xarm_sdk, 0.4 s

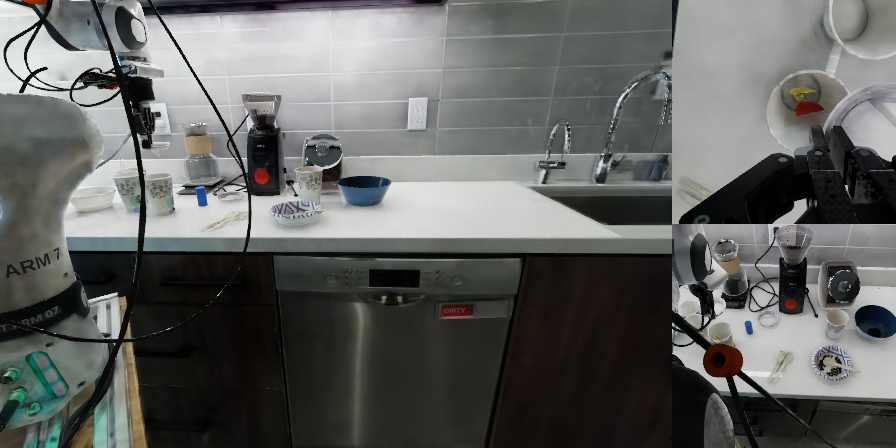R 526 -222 208, 1 3 -100, 91 -41 0, 11. Camera -554 -136 301, 78 -52 -34, -56 -83 -2
arm.set_servo_cartesian([526.4, -222.2, 207.6, -180.0, -2.2, 66.1])
arm.set_gripper_position(103)

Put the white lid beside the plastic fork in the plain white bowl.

arm.set_servo_cartesian([578.9, -174.9, 232.7, -182.2, 0.0, 62.4])
arm.set_gripper_position(0)
